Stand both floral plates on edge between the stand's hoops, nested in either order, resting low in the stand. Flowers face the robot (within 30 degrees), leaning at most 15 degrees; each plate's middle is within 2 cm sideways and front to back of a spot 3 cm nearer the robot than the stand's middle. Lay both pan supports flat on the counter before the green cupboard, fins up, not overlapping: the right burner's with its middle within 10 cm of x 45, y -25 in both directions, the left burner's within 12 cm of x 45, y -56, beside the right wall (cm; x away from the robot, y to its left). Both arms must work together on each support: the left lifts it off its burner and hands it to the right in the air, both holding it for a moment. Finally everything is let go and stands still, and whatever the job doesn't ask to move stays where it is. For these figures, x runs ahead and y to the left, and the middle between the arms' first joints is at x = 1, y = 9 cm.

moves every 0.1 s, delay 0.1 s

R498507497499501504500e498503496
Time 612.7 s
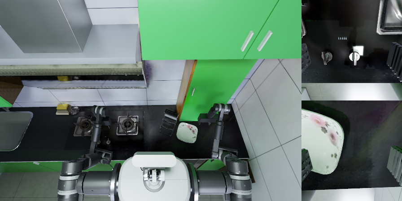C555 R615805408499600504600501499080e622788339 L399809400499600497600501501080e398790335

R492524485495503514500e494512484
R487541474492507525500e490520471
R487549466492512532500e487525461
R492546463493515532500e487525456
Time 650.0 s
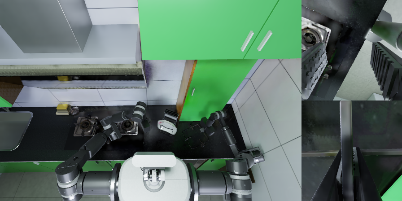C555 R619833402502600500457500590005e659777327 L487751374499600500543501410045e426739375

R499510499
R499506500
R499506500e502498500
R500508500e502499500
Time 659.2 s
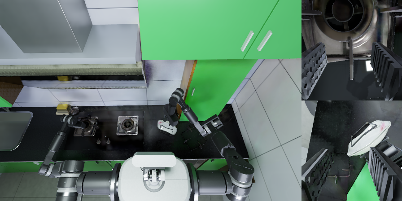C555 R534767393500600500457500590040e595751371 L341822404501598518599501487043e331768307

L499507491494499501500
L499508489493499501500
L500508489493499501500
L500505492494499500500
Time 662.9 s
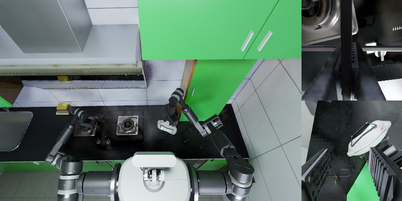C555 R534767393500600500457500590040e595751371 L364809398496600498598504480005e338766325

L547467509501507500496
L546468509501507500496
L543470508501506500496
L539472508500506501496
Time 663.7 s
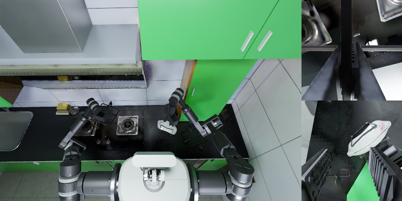C555 R534767393500600500457500590040e595751371 L394789403493600498594506466005e354762347

L505496501
L502499501
hold
hold
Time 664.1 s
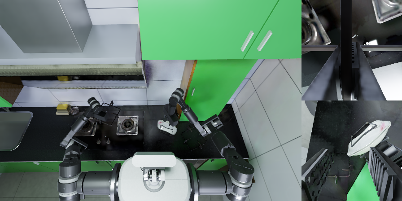C555 R534767393500600500457500590040e595751371 L396787404493600499594506465005e357762349

L512502499499503499496e507502503
L545508496497509498496e526507512
L588512489496517496496e552511522
L624510479496525495496e576512528
L643502466497530495496e594507529
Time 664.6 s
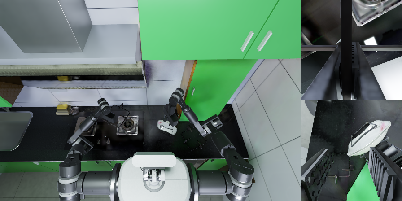C555 R534767393500600500457500590040e595751371 L420791401496600495587501450005e371764355

L648491453499532496496e604499525
L638481445502531497496e604491517
L617475444504528498496e594485509
L588476451505523498496e575483503
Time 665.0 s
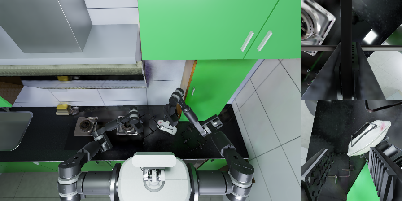C555 R534767393500600500457500590040e595751371 L476788383498600496558498418005e408764364

L553483468504514498496e546488500
L522492487502505499496e519494500
L505497497
hold
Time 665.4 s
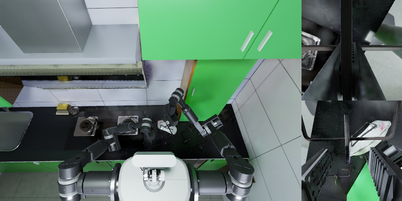C555 R534767393500600500457500590040e595751371 L494782372499600501543501410005e426760365

hold
hold
L500497500
L500494500
L500490501
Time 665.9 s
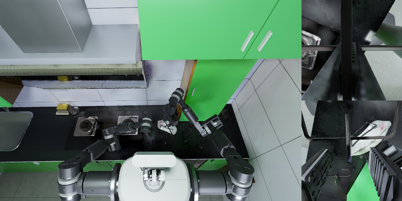C555 R534767393500600500457500590040e595751371 L494782372498600501543501410005e426760365

L500487501e510499498
L501486500e511498498
L503491499
L501492500
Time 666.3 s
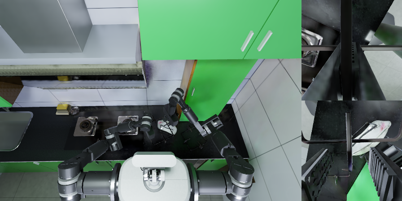C555 R534767393500600500457500590040e595751371 L494777373499600501543501410005e429758365

L500490500
L500489500
L500490501
L500492501
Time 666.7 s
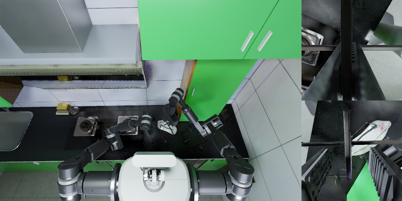C555 R534767393500600500457500590040e595751371 L494773372498600501543501410005e430757366

L501492500
L500494500
L500495500
L500495500
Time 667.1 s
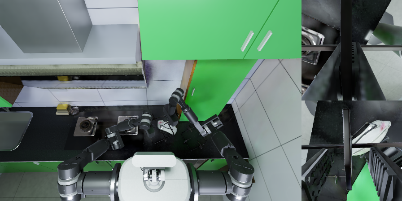C555 R534767393500600500457500590040e595751371 L494770373499600501543501410005e431755367

L501494500e498492505
L501495501e497491506
L499495502
L499496501
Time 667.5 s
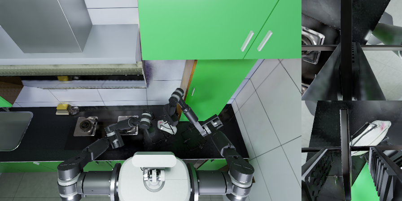C555 R534767393500600500457500590040e595751371 L494768373499600501543501410005e431753368

L500497500
L500497500
L500497500
L500497500e497493505
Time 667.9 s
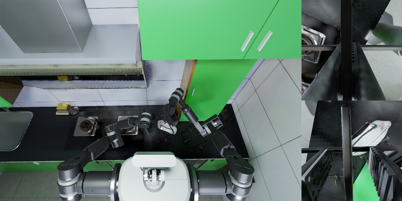C555 R534767393500600500457500590040e595751371 L494767373499600501543501410005e431752368

L500497500e496492505
Re503496502 L499497501
Re503496502
R501499501500500499490 L500498500
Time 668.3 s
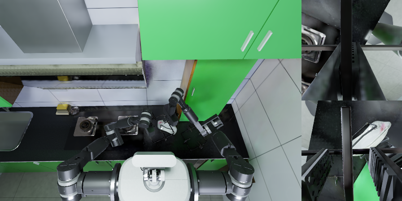C555 R534767393500600500457500590040e595751371 L494766373499600501543501410005e430750370

R500500500500500500490 L500498500
L500498500
L500497500
L500497501e497493504
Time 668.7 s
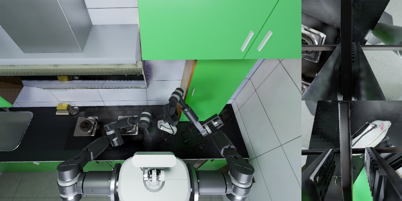C555 R534767393500600500457500590031e596751371 L494765373499600501543501410005e430749370

L501497501e496493505
L499498501
R500500500500500500469
R500500500500500500469
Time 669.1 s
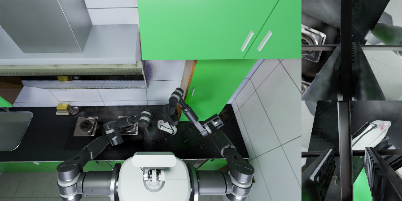C555 R534767393500600500457500590023e596751371 L494764373499600501544501410005e430748371

R500500500500500500485
hold
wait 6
L500500500500500500526
L500500500500500500526
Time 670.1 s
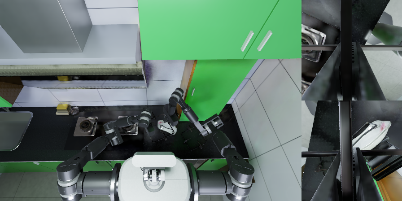C555 R534767393501600500457500591005e596751371 L494764373499600501544501410010e429748371

L500500500500500500515
hold
hold
hold
L499494501500500500510
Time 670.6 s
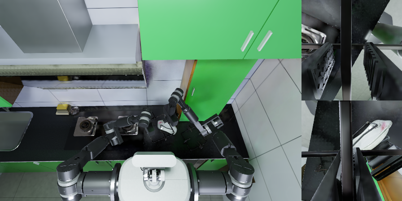C555 R534767393501600500457500590005e596751371 L494764373499600501544501410031e430747371

L497488501500500500510
L489477503500500500508
L483469505500500500505
L484475505e488480511
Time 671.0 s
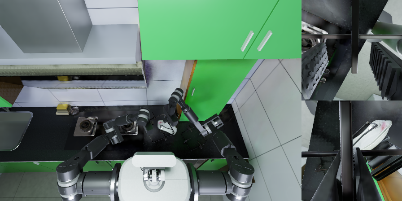C555 R534767393501600500457500590005e596751371 L491758373498600500543501410044e429744372

L487484504e485482511
L491493504
L498498502
hold
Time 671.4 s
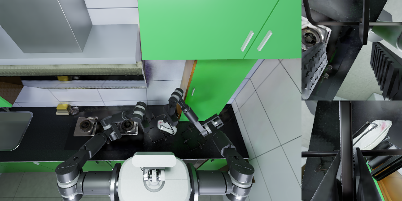C555 R534767393501600500457500590005e596751371 L487752374499600501543501410045e426739375

hold
R501500500e501500500
R505502502500498500496e503503499
R510504505500495501496e507506497
R514507506500494501496e511510496
R519509508501493501496e514512494
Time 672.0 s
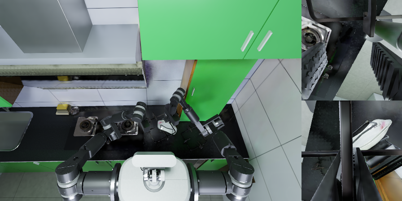C555 R537768394500600500452500588005e598752371 L487752374499600501543501410045e426739375

R524511509501491501496e517515493
R529513510501490501496e520517491
R532514510501490501496e522518489
R536515509501490500496e523519488
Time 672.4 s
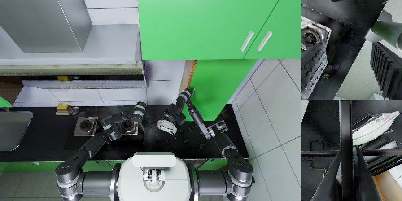C555 R547772398499600502439497580005e605758368 L487752374499600501543501410045e426739375

R539517509502489499496e524519486
R542517508502488499496e526519485
R543517506502488498496e526518484
R545517505502489497496e526517483
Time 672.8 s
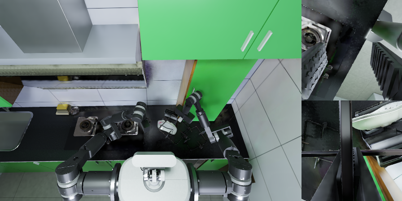C555 R562778403499600505425496566005e615765363 L487752374499600501543501410045e426739375

R545516503501489497496e525516483
R544514501501489496496e524514483
R543513500502490495496e523512483
R540512499501490495496e522511484
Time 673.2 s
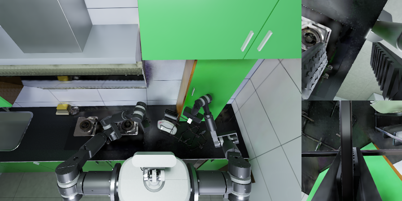C555 R580784404503600509414498551005e624771356 L487752374499600501543501410045e426739375

R536510497501491496496e519509485
R531508497501493496496e516508487
R526506497500495496496e513505490
R519504498500496497496e510503493
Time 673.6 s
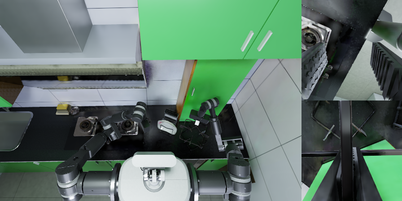C555 R594788403508599511408503540005e631775351 L487752374499600501543501410045e426739375

R511502499e506502495
R504501499e502501498
hold
hold
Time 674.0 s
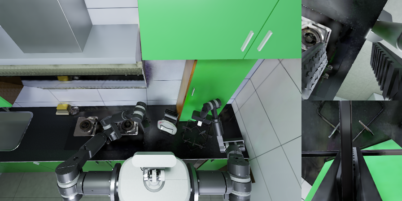C555 R598789403510599511407505537005e634776349 L487752374499600501543501410045e426739375

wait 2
R501501500500501500496e501501499
R505504499500506502496e501503496
R509508499500513503496e502507492
R514513499499519505496e503510488
R519516498499524506496e503513484
R525520496498529506496e504515480
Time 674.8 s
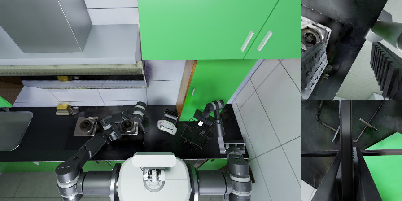C555 R602792403507599509418500557005e635779345 L487752374499600501543501410045e426739375

R529523494498533506496e505516477
R534525491498536506496e507517474
R539527488497539506496e507517471
R543529485497542505496e508517469
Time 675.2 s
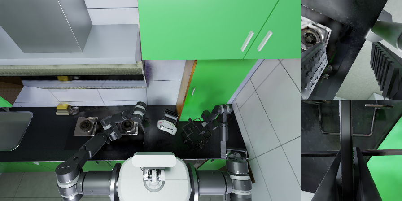C555 R615801401501600505456496590005e637785336 L487752374499600501543501410045e426739375

R547529482497543504496e508516468
R550529478496543504496e509515467
R551528474496543503496e509513466
R552526471497542501496e510511466
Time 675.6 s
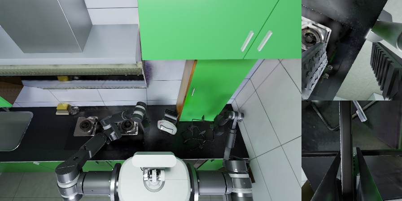C555 R636812394496600502519499598005e640791323 L487752374499600501543501410045e426739375

R552523469497541500496e510510467
R550520468497538499496e509507469
R547517468497535498496e509506471
R543514469498531498496e508504474
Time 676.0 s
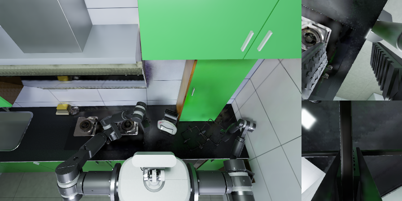C555 R657821382497600500571502570005e644795310 L487752374499600501543501410045e426739375

R537511473499526498496e507503477
R530508477499521499496e506502482
R522505482499516499496e504501487
R513503489499509499496e502501492
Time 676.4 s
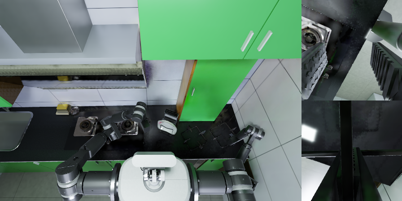C555 R671825372499600499591501540005e647796302 L487752374499600501543501410045e426739375

R505501495500503499496e501500496
hold
hold
hold
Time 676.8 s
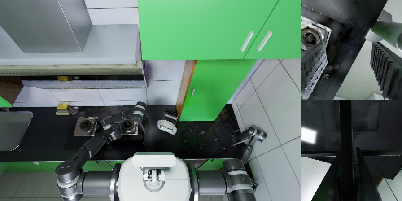C555 R674825370500600499593500536005e647796300 L487752374499600501543501410045e426739375

hold
R500504500
R500508500
R499510500
R499510500
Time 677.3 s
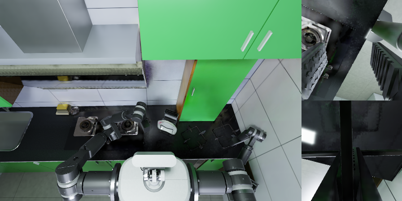C555 R674827370501600500593499536005e647796300 L487752374499600501543501410045e426739375

R499510500
R499510499
R499510499
R500510499e503500494
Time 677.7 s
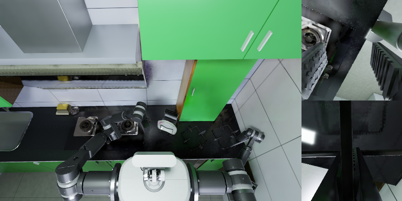C555 R674831370501600500594499535005e646797298 L487752374499600501543501410045e426739375

R500510500e503499494
R500510499
R500510499
R500506499
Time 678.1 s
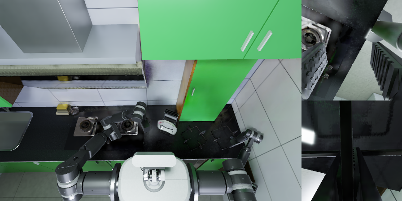C555 R674835370501600500593499536005e646797296 L487752374499600501543501410045e426739375

R499506499
R499509500
R500510500
R500509499
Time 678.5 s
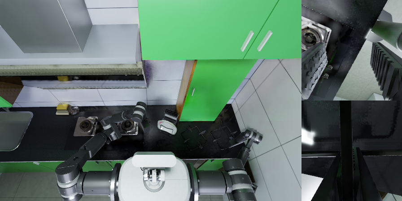C555 R674838371501600500594499535005e645798295 L487752374499600501543501410045e426739375

R499508499
R499507499
R500506500e503499497
R500506500e504499497
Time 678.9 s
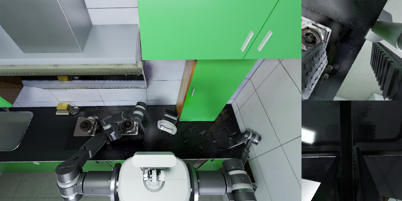C555 R674841370501600500594500535005e644798294 L487752374499600501543501410045e426739375

R500505499
R500505499
R500504500
R499504500
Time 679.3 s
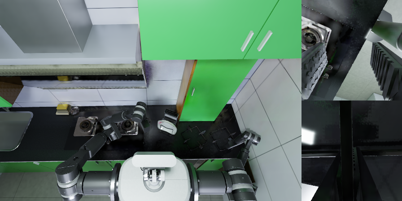C555 R674843370501600499593500536005e645798293 L487752374499600501543501410045e426739375

R500503500
R500503500
R500503500
R499503499
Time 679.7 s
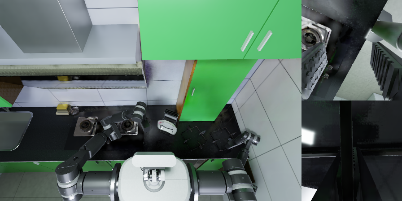C555 R674844370501600499594499535005e644798293 L487752374499600501543501410045e426739375

R499503499
R500503500
R500502500
R500502500
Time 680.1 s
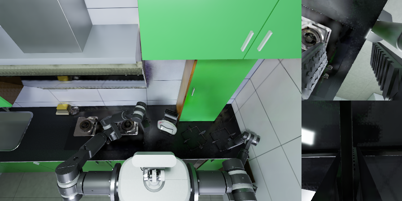C555 R674846370501600499594499535005e644799293 L487752374499600501543501410045e426739375

R500503500
R500503500
R499503500e505498498
R499503500e505498498
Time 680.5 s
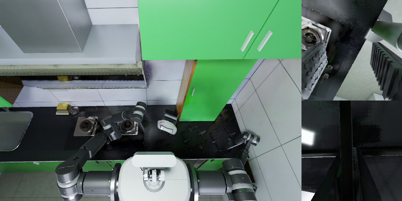C555 R674846371501600500593499536005e644799293 L487752374499600501543501410045e426739375

R500500500
R500500500
hold
hold
